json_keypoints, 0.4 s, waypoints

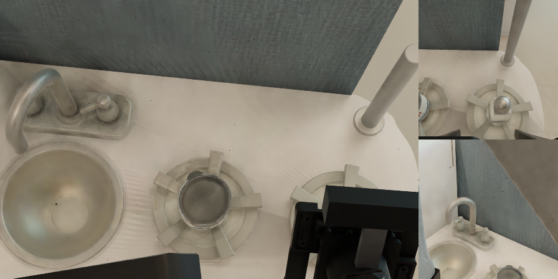R 148 -252 83, 76 1 -65, 0 -100 -2, 74. Camera 13 -119 823, 32 2 -95, 7 -100 0
{"arm": {"points": [56.9, -253.9, 162.0, 147.7, -205.5, 84.4, 147.4, -299.5, 82.4]}}

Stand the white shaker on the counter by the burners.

{"arm": {"points": [58.1, -273.3, 157.5, 151.0, -224.6, 82.6, 152.0, -318.6, 81.7]}}
